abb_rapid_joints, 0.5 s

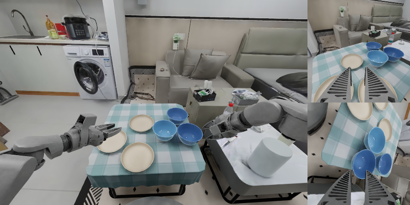R joints -57 -83 -1 -126 -11 -13 55, 517 -276 212, 50 22 -84, 77 34 54, 40. L joints 71 24 -20 -139 -16 54 -37, 516 209 244, 76 -46 -46, -52 -86 0, 40. Base. Camera 44 21 713, 84 -1 -55, 0 -100 2
T_ROB_R: MoveAbsJ [-57.4,-82.5,-0.9,-126.5,-10.6,-12.6,54.7], vmax, fine, tool0;
T_ROB_R: g_MoveTo 40.2;
T_ROB_L: MoveAbsJ [71.1,24.3,-20.1,-138.8,-15.8,53.8,-37.0], vmax, fine, tool0;
T_ROB_L: g_MoveTo 39.9;
Set_base [0.0,0.0,0.0];

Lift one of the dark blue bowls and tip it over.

T_ROB_R: g_MoveTo 40.0;
T_ROB_L: g_MoveTo 39.7;
Set_base [24.6,-0.2,0.0];
